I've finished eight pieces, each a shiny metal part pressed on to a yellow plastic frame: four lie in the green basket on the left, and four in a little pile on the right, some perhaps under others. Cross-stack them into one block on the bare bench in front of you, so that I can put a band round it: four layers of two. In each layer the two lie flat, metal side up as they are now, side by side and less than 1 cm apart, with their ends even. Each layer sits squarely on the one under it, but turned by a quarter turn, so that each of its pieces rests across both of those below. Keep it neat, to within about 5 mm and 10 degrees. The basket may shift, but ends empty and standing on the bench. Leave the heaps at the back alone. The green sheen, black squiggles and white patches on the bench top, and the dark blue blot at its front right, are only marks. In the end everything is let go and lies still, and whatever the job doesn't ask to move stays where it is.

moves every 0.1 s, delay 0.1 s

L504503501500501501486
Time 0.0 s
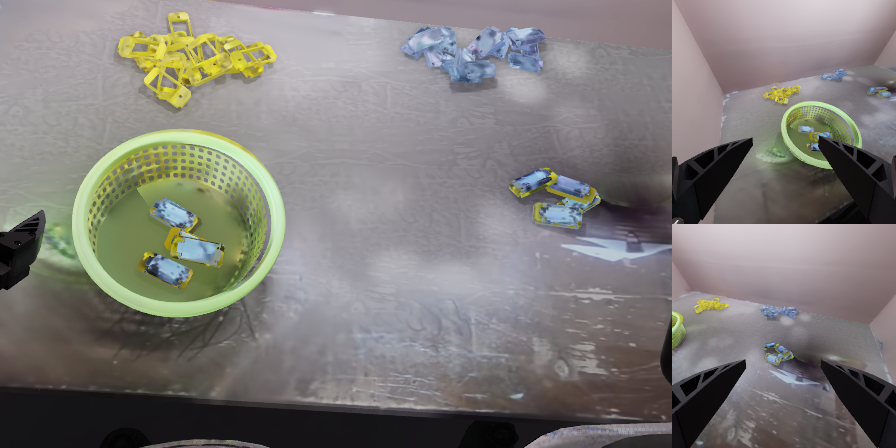C560 R623662351473558577595502532089e673586240 L448661339530558576593500463090e477651234

L508507503500501502486
L515514505501507509492
L520518507501512516500e489490480
L522519507501518524500e477484476
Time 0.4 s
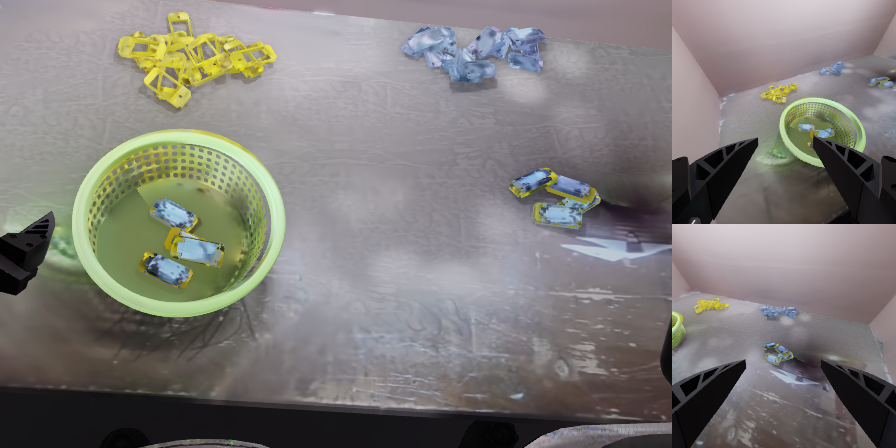C560 R623662351473558577595502532089e673586240 L452665341530559575590509457077e478650233

L522521503500524530500
L519519503500526530500
L518516504501528530500
L516514505501529530500e466479500
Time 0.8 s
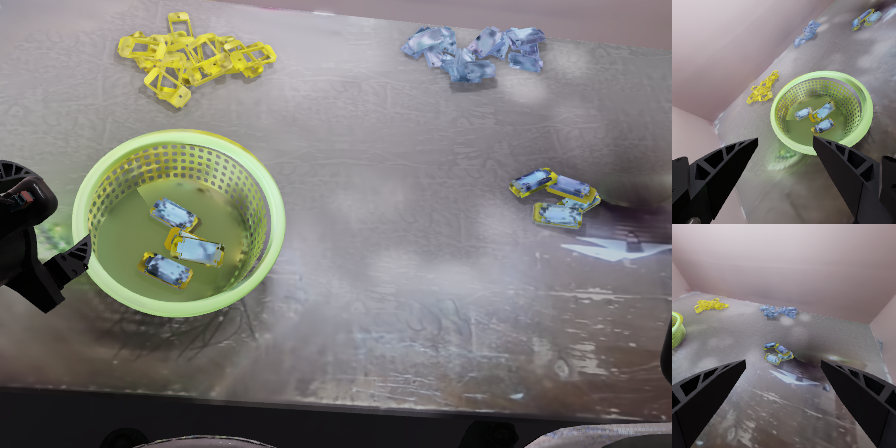C560 R623662351473558577595502532089e673586240 L460672344527569567560542432077e468644227

L515514504500530529500e464478504
L514514503499531528500
L514512504500531527500
L513511505500533525500
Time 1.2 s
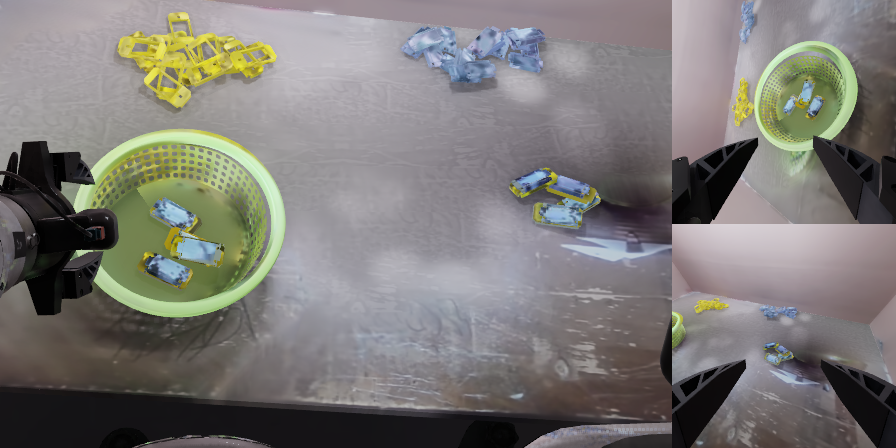C560 R623662351473558577595502532089e673586240 L466678345524579557505557418077e455636230

L512511505499534524500
L510511506499533524500
L511510507499534523500
L512511507499536521500
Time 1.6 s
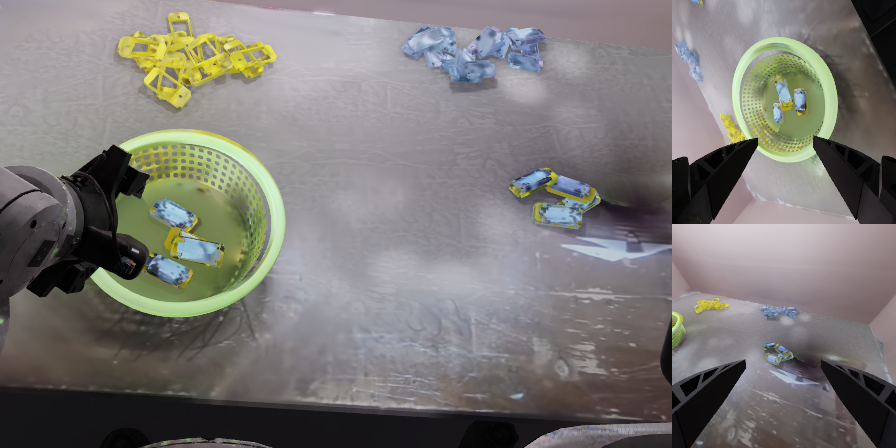C560 R623662351473558577595502532089e673586240 L472683346520587545448548430077e445629239

L511510508499536520500
L512511509498536518500
L514510511498536517500
L516512512498536515500
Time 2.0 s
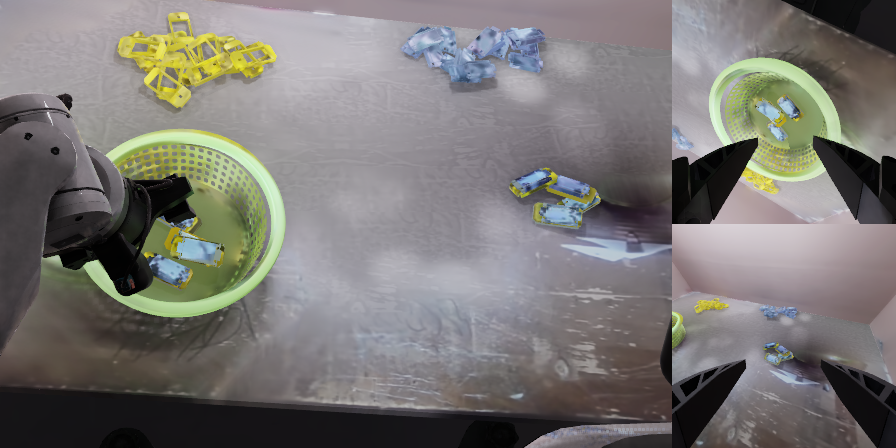C560 R623662351473558577595502532089e673586240 L477689348515594532409526469077e442625252

L521514512498536513500e496486542
L523517513498528510500e491474544
L514517513498522510500
L511512513500512505500
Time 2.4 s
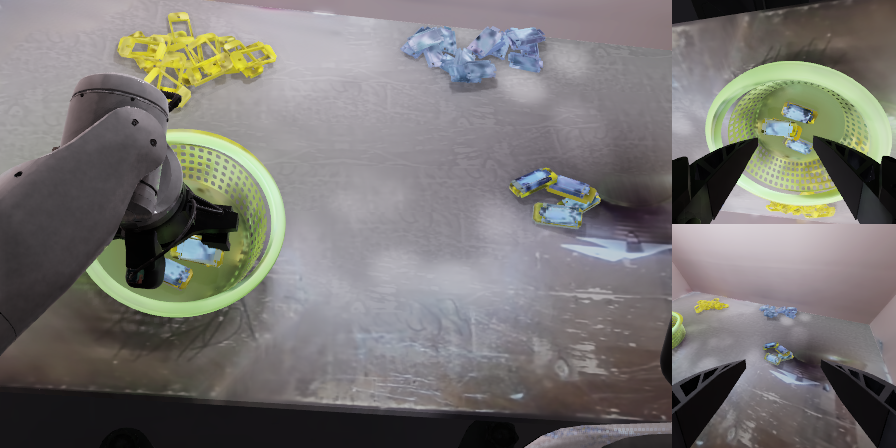C560 R623662351473558577595502532089e673586240 L486697350512597521401509513077e441622266

L508508510501504501500
L504505504e500495508
L502502501e498493506
L498498502
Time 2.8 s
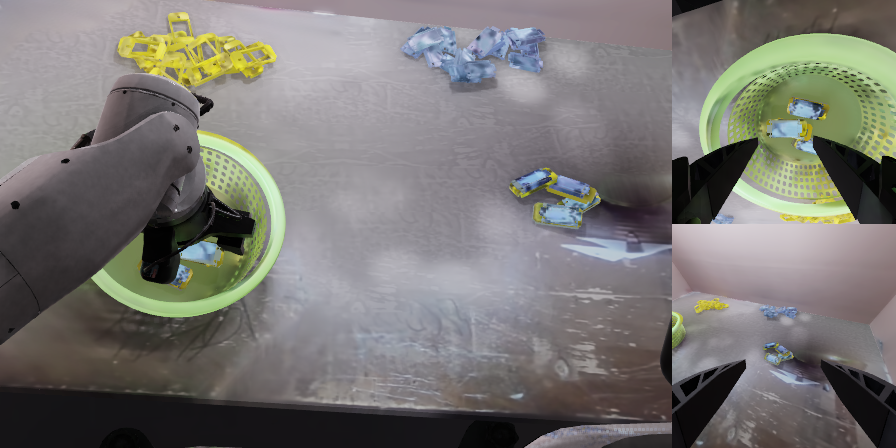C560 R623662351473558577595502532089e673586240 L489701353511597520402507520077e442620272

L498499502
hold
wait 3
L499504497505500498500
L499509495511501495500
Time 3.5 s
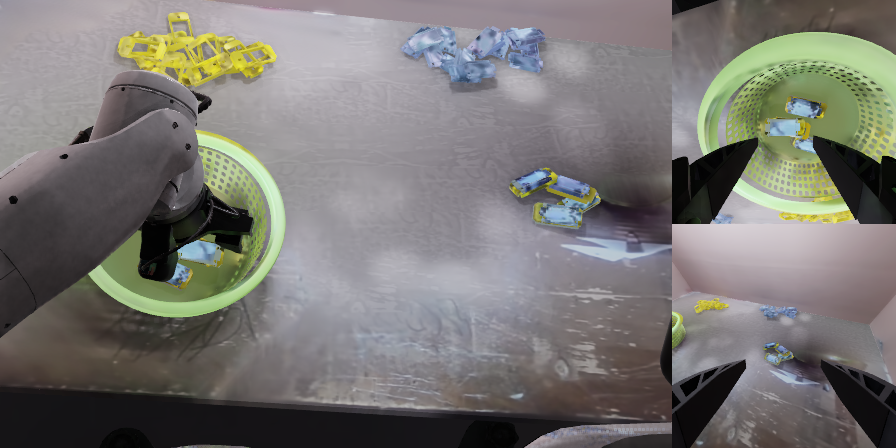C560 R623662351473558577595502532089e673586240 L489700354512597523402507520077e441618272

L499518490509501495500
L499524491506501496500
L503522496502501498500e500499500
L501518499e502501506
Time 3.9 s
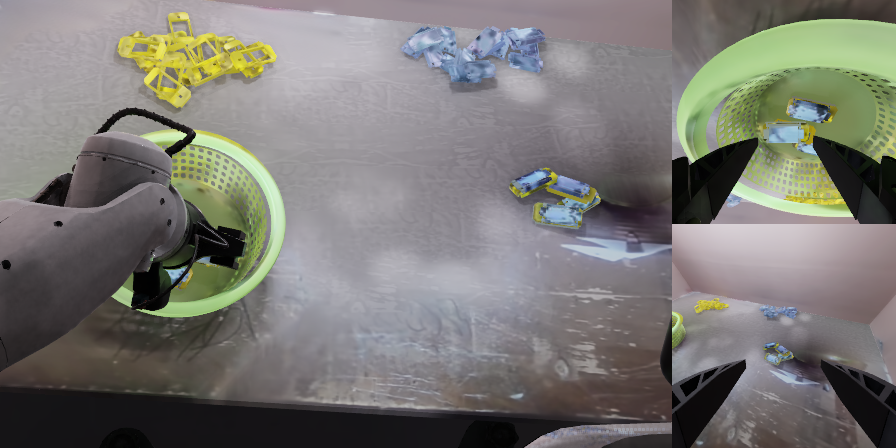C560 R623662351473558577595502532089e673586240 L489707352518592534403511522077e438617266

L502508504
L503505504
L502503501500500499466
L503501500500500499466
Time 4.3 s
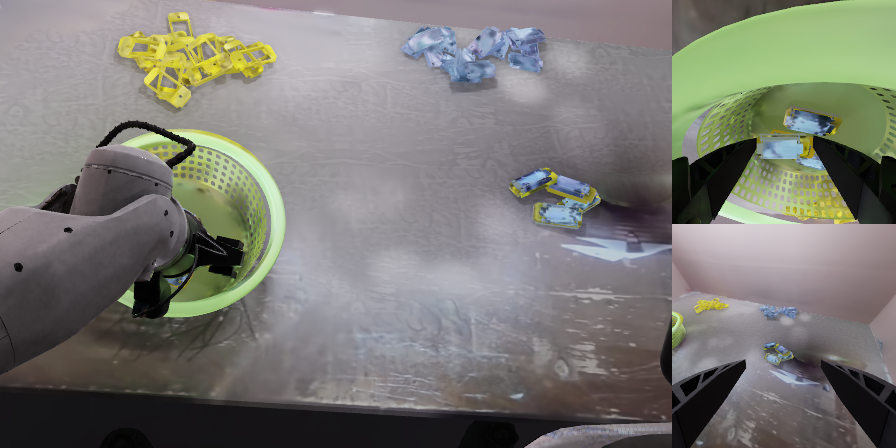C560 R623662351473558577595502532089e673586240 L489711353518592534403511522070e439617268

L502500500500500500479
L501500500500500500483
L502500500500500500483
L502500499500500500483
